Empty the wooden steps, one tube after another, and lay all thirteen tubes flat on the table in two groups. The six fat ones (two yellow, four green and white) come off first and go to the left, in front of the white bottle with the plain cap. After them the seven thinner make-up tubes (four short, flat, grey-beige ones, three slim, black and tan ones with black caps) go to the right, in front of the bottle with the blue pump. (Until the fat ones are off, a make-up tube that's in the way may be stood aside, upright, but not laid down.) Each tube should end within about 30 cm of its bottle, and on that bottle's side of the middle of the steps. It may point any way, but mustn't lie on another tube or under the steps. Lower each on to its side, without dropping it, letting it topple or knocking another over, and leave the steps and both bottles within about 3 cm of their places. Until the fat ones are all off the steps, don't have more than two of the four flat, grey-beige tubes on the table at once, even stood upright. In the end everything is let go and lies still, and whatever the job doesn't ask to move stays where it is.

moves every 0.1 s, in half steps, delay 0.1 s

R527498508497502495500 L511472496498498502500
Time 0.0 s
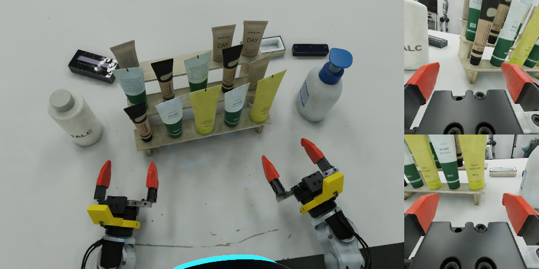C565 R538639307456501590589512543087e560637222 L464641300507492599597477491087e467644211

R556494517494502489500 L524444491495496503500
R587494523489504482500 L527428494489494508500
R603494528485508478500 L520430499484492510500
R603496530485508481500 L516440504482492511492
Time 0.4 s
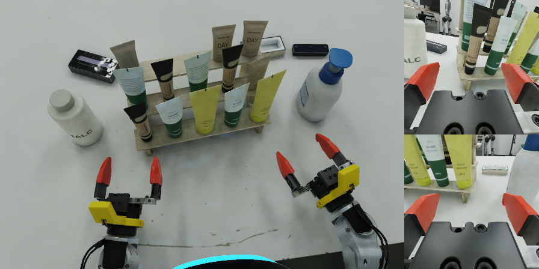C565 R549639310458511590591505542087e565635225 L467630300503496600598480496087e466645213

R595496529486508486500 L514448504482490511492
R564496518491508493500 L512468504484492510491
R535496509496506497500 L514484502487496506495
R514494504 L527488506491496507488
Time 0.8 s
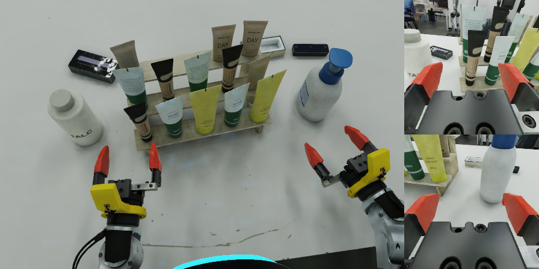C565 R559639313461519590592503539087e571632228 L467623301496504600599489504075e463646223

R512494504 L543486513493494507490
R510494503 L562514519497492510482
R510494503 L571544523498490514487
R506494501 L568568529502488514491
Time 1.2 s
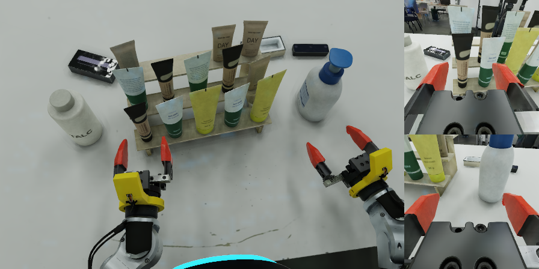C565 R560638314461519590592503539087e571632228 L477624305492507599599494509054e461645230

R504496501 L562568530506490515500
L542564529508494511500
L526558530507496509500
L511534520505498505500
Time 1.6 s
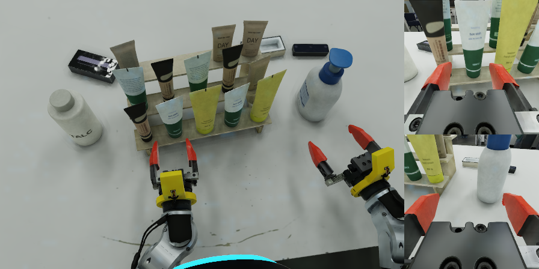C565 R561638314462519591592502538087e571632228 L484637309486504599599501514052e464646230

L504512511
L501498504
L502496502
L502496502
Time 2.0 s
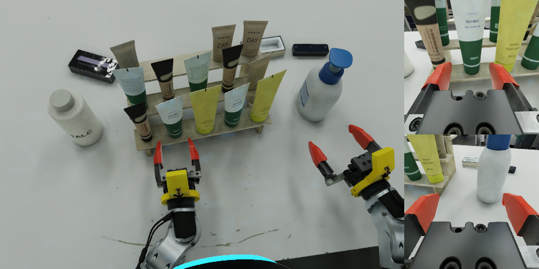C565 R561638314462518591592502538087e571632228 L485639310486503599599501514052e465646230

L502494502
L502496502
hold
hold
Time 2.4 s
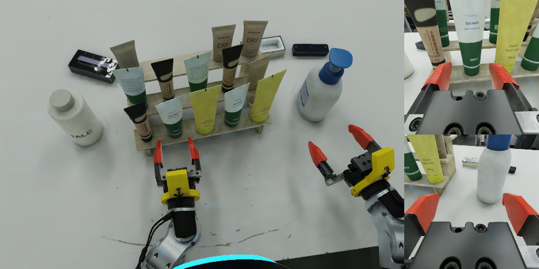C565 R561638314462518591592502538087e571632228 L485638311486502599599501514052e465646232

hold
L497502520
L496502540
L490504551
L488508551
L488510541
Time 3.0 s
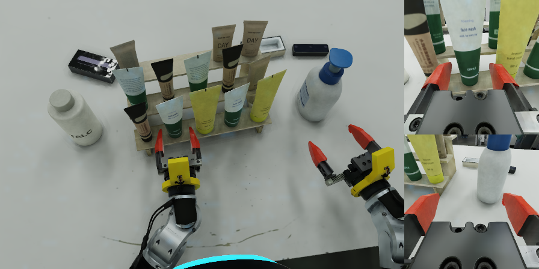C565 R561638314462518591592502538087e571632228 L485638318487501599599503513052e466645236

L489506533
L491504519498498498476
L493502509500500498476
L496502501501500496487
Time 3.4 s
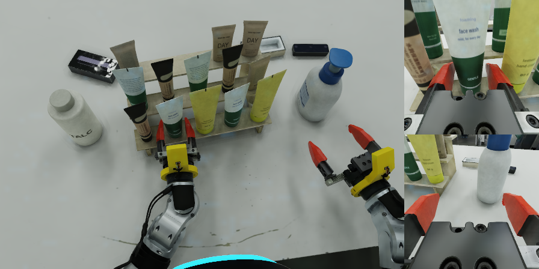C565 R561638314462518591592502538087e571632228 L484638322486501599599503513037e467645240

L496500501500500498492
L496502501498498498492
L496502501498498498492
L496494501
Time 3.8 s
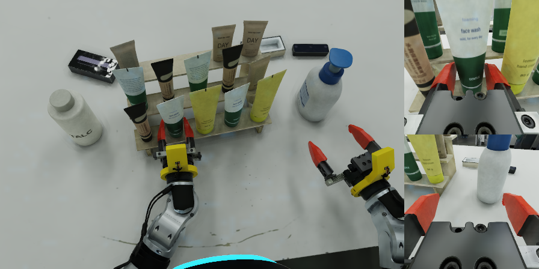C565 R561638314462518591592502538087e571632228 L484638322487501599599502513037e466645240

L498486502
L498476498
L499466494
L501472494
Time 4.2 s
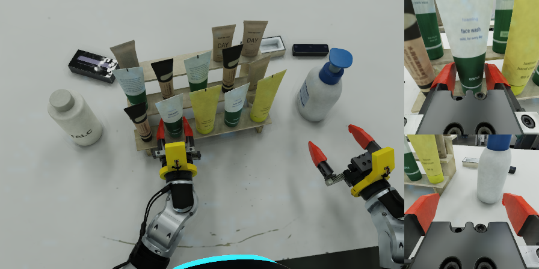C565 R561638314462518591592502538087e571632228 L484636322487503599599502513037e467645240

L500482498
L500490500
L500490500
L500490500
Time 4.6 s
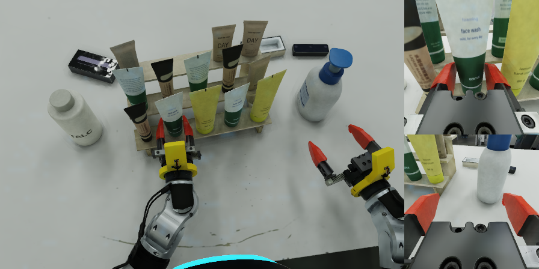C565 R561638314462518591592502538087e571632228 L484635321487503599599502513037e466645240

L500492502
L500494502
hold
hold
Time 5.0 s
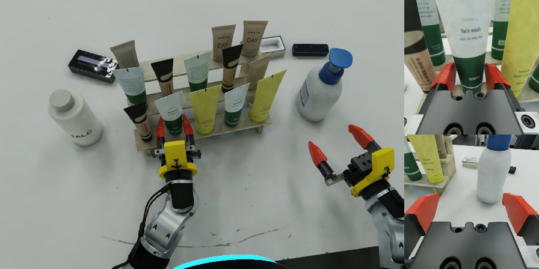C565 R561638314462518591592502538087e571632228 L484634322487502599599502513037e466645240

hold
L504498476500504502490
L505498452499506506490
L504500434496522524490
L501500429494536542490
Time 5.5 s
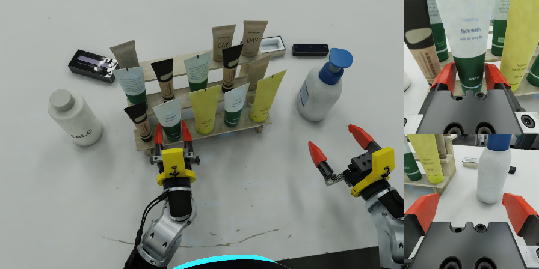C565 R561638314462518591592502538087e571632228 L484635315491503600599505509037e461644236

L487502441492544551490
L483508455490548551490
L466516469488548551490
L455516475488546551490
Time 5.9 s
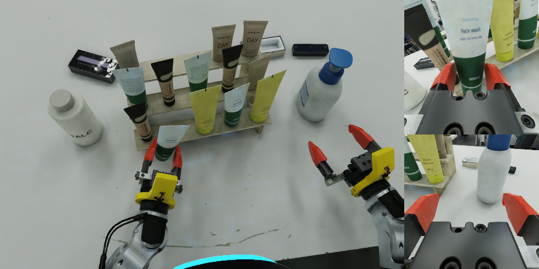C565 R561638314462518591592502538087e571632228 L480637307517511598590538480037e445637228

L441514479491546549490
L434516482491546549490
L421516486490544551490
L417516485490544551490
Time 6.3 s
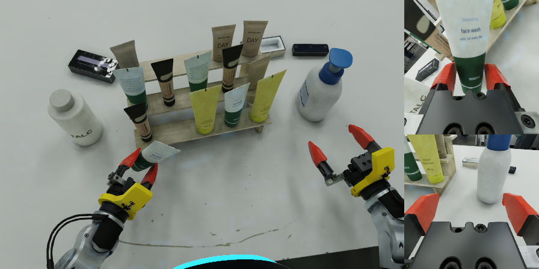C565 R561638314462518591592502538087e571632228 L469641302539527588565559452037e432623224

L407514484490544553490
L402514481490544553490
L392512476485542556490
L387512469483542556490
